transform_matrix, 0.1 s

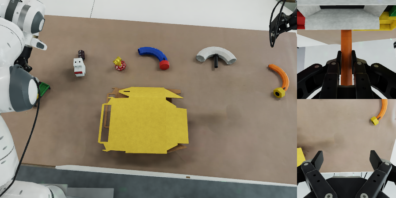R 528 -419 380, -1 -2 -100, -3 -100 2, 87. L 459 605 105, -78 31 -55, -37 -93 1, 19. Camera 8 1 965, 43 2 -90, 7 -100 2
right matrix: 1.000 -0.025 -0.013 0.528 -0.025 -1.000 -0.018 -0.419 -0.013 0.018 -1.000 0.380; gripper: 0.087
left matrix: 0.504 -0.373 -0.779 0.459 -0.212 -0.928 0.307 0.605 -0.837 0.011 -0.547 0.105; gripper: 0.019

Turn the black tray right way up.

right gripper: 0.088
left matrix: 0.524 -0.363 -0.771 0.458 -0.206 -0.932 0.298 0.603 -0.827 0.003 -0.563 0.098; gripper: 0.000
